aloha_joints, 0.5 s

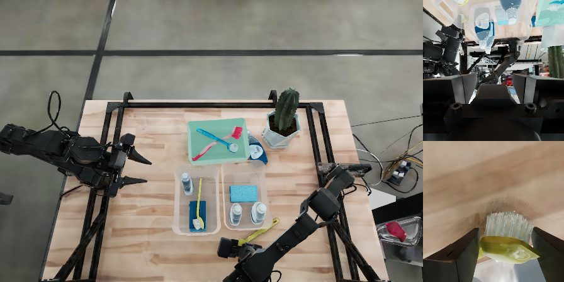R joints 41 141 113 -72 21 -34, -233 -90 25, 37 13 -92, 19 96 21, 41. L joints -16 40 50 -40 -8 -2, -49 212 294, -12 -87 -47, 99 -15 3, 49. Camera -297 13 1043, 42 0 -91, 0 -100 0
[-0.284, 0.698, 0.869, -0.705, -0.137, -0.041, 0.62, 0.720, 2.454, 1.977, -1.265, 0.362, -0.593, 0.51]

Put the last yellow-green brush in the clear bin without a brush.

[-0.284, 0.698, 0.869, -0.705, -0.137, -0.041, 0.63, 0.732, 2.419, 2.053, -1.331, 0.366, -0.574, 0.00]
